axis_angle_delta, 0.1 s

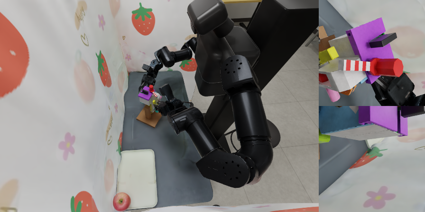R 368 -67 174, 48 73 -49, 83 -55 -1, 34. L 284 88 244, 45 -63 -63, -84 -53 -7, 20. Camera 323 575 956, -5 -56 -83, -100 10 0

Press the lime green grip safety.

right position: -0.3 0.2 -0.2; rotation: 0.31 0.78 0.54 0.4; gripper: 3.4
left position: -1.7 0.0 -3.1; rotation: -0.94 -0.30 0.12 7.6; gripper: 1.9
